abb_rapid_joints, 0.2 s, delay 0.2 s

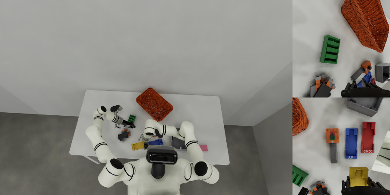R joints 82 119 -128 -78 64 90 160, 227 83 117, -4 13 -99, -97 -25 0, 49. L joints -49 -87 127 28 -119 -79 22, 365 172 107, -6 -62 -78, -7 -78 63, 20. Camera -90 48 1405, 48 1 -87, 0 -100 -1
T_ROB_R: MoveAbsJ [81.8,118.8,-127.7,-77.9,63.8,90.2,160.1], vmax, fine, tool0;
T_ROB_R: g_MoveTo 48.5;
T_ROB_L: MoveAbsJ [-48.5,-86.5,127.2,27.5,-118.8,-79.3,21.9], vmax, fine, tool0;
T_ROB_L: g_MoveTo 19.6;

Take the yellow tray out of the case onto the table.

T_ROB_R: MoveAbsJ [78.7,125.1,-139.3,-64.1,61.5,74.7,154.6], vmax, fine, tool0;
T_ROB_R: g_MoveTo 38.1;
T_ROB_L: g_MoveTo 19.9;
